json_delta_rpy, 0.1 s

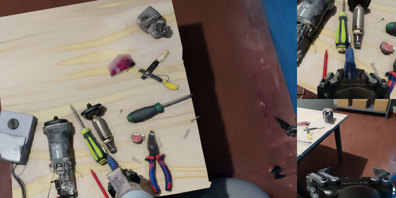R 291 -327 93, 77 23 -60, 25 -97 -4, 103. L 309 215 25, 40 7 -91, 16 -99 0, 33. Camera 207 160 1242, 23 -10 -97, -39 -92 0

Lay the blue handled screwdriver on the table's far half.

{"left": {"position": {"x": 3.0, "y": 0.3, "z": 21.3}, "rotation": {"roll": 0.0, "pitch": 0.2, "yaw": -0.1}, "grip": 0.00}}
